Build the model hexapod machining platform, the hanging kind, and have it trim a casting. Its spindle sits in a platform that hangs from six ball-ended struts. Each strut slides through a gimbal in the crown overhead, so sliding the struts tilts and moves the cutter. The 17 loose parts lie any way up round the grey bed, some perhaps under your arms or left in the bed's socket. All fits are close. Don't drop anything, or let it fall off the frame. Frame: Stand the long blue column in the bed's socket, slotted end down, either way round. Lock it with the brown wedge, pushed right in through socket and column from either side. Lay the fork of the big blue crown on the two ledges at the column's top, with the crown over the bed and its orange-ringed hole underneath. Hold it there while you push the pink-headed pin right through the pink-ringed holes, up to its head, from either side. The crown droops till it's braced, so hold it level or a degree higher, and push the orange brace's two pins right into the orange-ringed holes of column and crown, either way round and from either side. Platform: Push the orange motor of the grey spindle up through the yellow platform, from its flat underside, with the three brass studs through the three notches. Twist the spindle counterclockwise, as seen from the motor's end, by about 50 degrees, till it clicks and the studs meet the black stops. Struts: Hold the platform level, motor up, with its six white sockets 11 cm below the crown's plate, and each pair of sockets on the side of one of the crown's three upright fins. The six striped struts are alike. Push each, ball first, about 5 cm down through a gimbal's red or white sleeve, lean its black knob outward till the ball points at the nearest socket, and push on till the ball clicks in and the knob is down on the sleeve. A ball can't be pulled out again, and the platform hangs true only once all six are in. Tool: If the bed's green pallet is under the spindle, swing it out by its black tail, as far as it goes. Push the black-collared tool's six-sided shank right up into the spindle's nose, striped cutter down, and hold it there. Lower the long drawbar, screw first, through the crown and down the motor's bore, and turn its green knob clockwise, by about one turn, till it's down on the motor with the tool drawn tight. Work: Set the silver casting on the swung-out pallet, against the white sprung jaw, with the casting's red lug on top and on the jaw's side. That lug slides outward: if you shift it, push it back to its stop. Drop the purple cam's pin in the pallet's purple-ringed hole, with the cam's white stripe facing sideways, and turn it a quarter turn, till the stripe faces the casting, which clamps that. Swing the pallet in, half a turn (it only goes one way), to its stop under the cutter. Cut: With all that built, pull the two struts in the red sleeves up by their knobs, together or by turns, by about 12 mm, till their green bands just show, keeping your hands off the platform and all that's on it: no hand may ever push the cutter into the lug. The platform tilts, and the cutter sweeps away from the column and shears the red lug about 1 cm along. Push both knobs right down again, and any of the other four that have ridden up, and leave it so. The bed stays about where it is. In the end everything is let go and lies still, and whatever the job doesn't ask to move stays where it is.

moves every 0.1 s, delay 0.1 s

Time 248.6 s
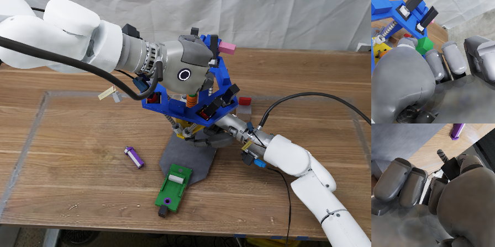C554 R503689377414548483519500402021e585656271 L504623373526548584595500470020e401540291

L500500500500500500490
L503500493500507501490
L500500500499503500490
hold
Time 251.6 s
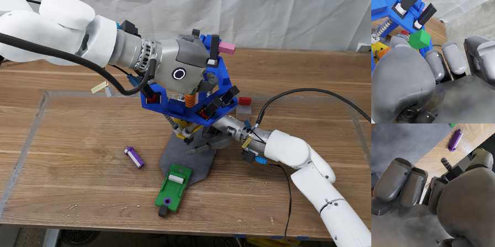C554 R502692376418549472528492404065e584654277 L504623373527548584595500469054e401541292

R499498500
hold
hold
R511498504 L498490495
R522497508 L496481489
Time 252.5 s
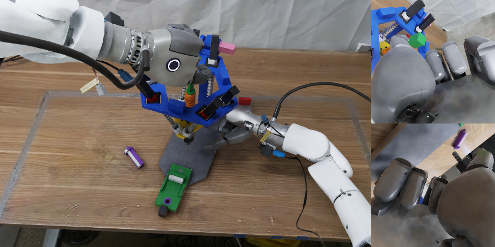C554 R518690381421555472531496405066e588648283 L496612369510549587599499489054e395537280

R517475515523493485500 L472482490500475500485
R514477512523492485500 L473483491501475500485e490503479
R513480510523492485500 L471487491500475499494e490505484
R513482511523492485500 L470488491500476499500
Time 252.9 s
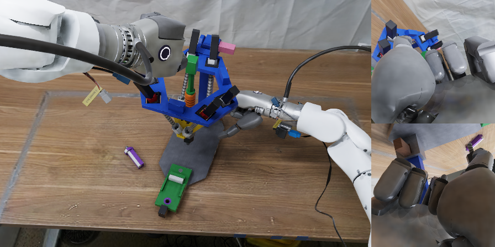C554 R523683385435574484540516410066e593643286 L484607367481550584597499523040e392537271

R513484510523492485500 L463492493500476500500
R513486510523493485500 L458497493500475500500
R513488510523493484500 L449508493500475499500
R513490510523493484500 L443517492500475499500e482529496
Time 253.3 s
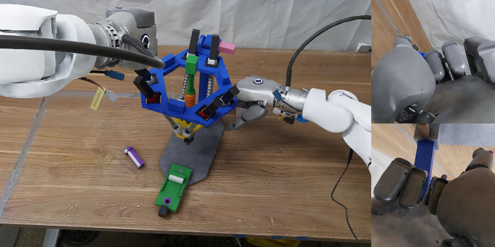C554 R527678388454589504555532423066e598638288 L467605365452551572582498557040e389539267

R513491510523492485500 L446534490498477499500e480538504
R513493509522492485500 L455547489497480498500
R513497510522493485500 L469563486496485499500
R512499510523493485500 L480572485496488499500
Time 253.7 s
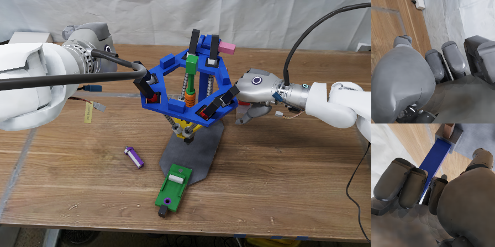C554 R532677392473592529571540441066e602635287 L447616364433550555561495579040e384550269

R512505508522492485500 L491580483495492499500e499539542
R512509505521492485500 L497583482495495500500e500549544
R512513505522492485500 L505584483494500499500
R511515505522492485500 L511582486495505500500
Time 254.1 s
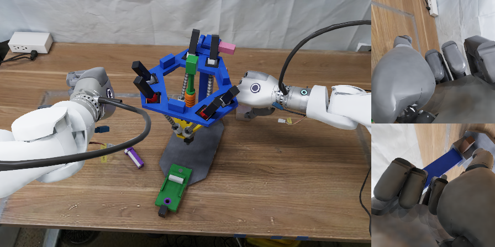C554 R537678397488580559586538466066e607634283 L444645361429551549554495584040e385565285

R511519504521493484500 L517577490496511501500
R510521504521493484500 L522576490496515501500e500551513
R510524504521492485500 L521562493498515501500e496548501
R510527503521492485500 L516553494497512501500
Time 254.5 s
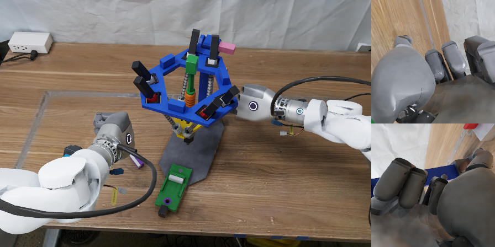C554 R541683400497562579595527483066e609635279 L452668359438551560567496574040e387579294

R512530504520493485500 L514537498499510501500
R512531504520493485500 L511526499500508501500e500520499
R510529506517494487500 L507517499499505500500e496517492
R506527507513495490500 L503511500499502500500
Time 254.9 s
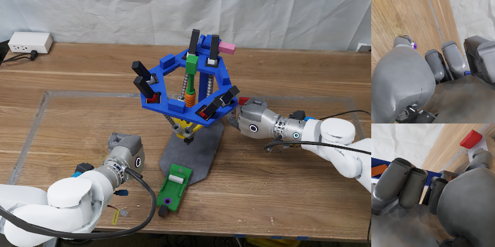C554 R546692404499536593600508498066e608638276 L457682358446551567577498564040e387588295

R503522511508497494500 L502504502
R501517515504498497500 L502502501
R499509514 Le496506493
R499505511 Le495506491
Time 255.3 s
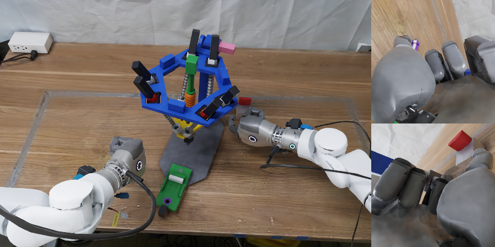C554 R547701408497527596600500503066e603641279 L458685358447551567578498563040e386591293

R500502506
R500501503 L503498500
hold
hold
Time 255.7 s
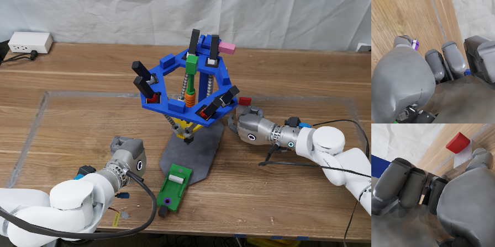C554 R547702409497527596600500503066e601641281 L458684358447552567578498563040e386592292

hold
hold
hold
hold
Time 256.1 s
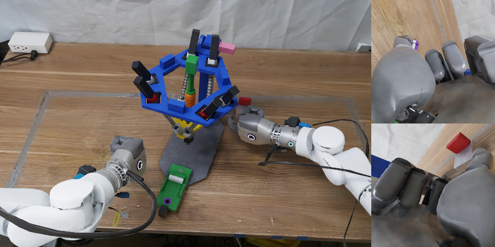C554 R547702409497526596600500503066e601641281 L458684358447551567578498563040e385594290

Le494508487
Le490517476
Le489522471
Le491523470
L498500501e491525467
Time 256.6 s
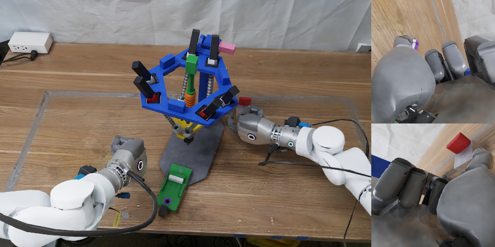C554 R547702410497526596600500503066e601641282 L459684358447552567578497563040e383598285

L494501500e492527463
L492501499e493529460
L491501499e494533456
L491500499e495539451
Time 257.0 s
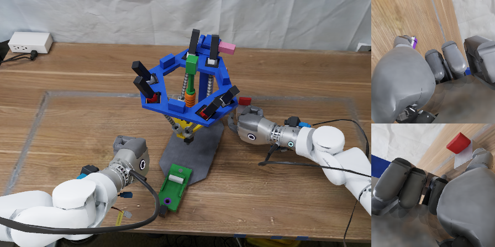C554 R547702410497526596600500503066e601641282 L460684358448553567578496563040e382604280

L489500499e497545443
L487500499500500503500e499552436
L485500498500500504500e502560428
L483500498500500504500e506567421
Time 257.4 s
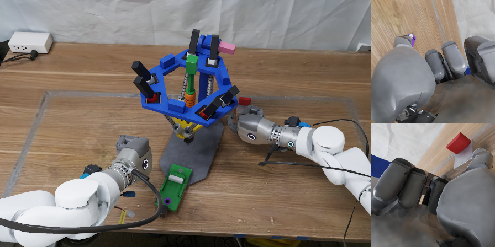C554 R547702410497526596600500503066e601641282 L462684358449553568578495563040e382608277

L482500498500500504500e510575415
L480500498500500505500e515583409
L479500497500500505500e521590403
L478500497500500505500e528598398
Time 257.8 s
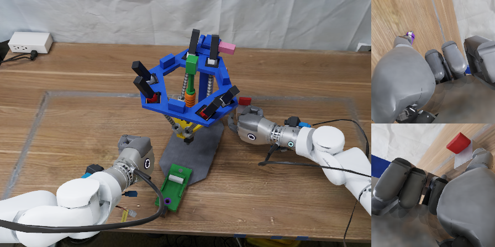C554 R547702410497526596600500503066e601641282 L463684359450554568578494562040e382611275

L477500497500499506500e535605393
L476500496500499506500e540609391
L475500496500499506500e540606394
L473500496500499506500e539602396
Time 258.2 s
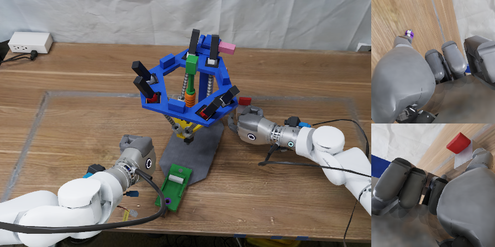C554 R547702409497526596600500503066e601641282 L465684359451554568578493562040e382615272

L472500496500498506500e539598398
L469501496500498506500e538594401
L467501496500498507500e537590403
L464501496500497507500e536585406
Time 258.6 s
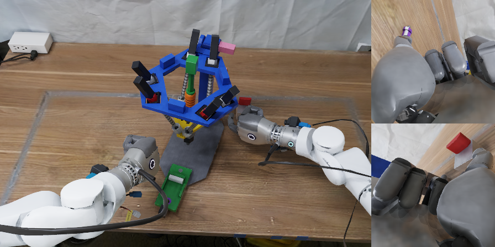C554 R547702409497526596600500503066e601641282 L467684359452554569579493560040e383619270

L460501497500496507500e535580409
L456502496499495508500e533574411
L451503496499494508500e531568414
L446505496498493508500e528560417
